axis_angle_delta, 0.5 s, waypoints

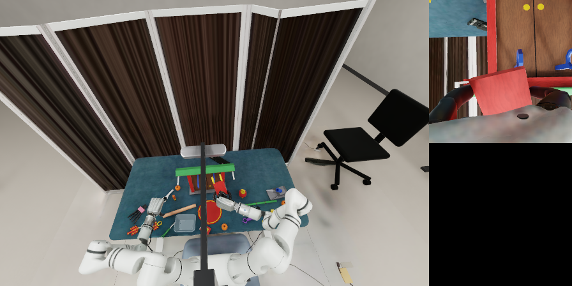R 381 -67 288, 92 0 -40, 1 100 2, 69, tips 0 89 126, -9 146 139, -14 82 80, -29 82 69, -48 84 66. L 368 316 175, 22 -33 -92, 96 -12 27, 79, tips -2 78 128, 11 147 140, 14 82 76, 29 81 63, 47 85 58. Camera -106 -20 1255, 69 -2 -73, -7 -100 -4

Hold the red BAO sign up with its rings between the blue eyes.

right position: -0.9 14.6 -2.6; rotation: -0.45 0.07 0.89 11.7; gripper: 2.5; thumb: 0.0 0.0 0.0; index: 0.0 0.0 0.0
left position: -2.2 -2.6 8.9; rotation: 0.52 -0.28 -0.81 25.3; gripper: 8.5; thumb: 0.0 0.0 0.0; index: 0.0 0.0 0.0
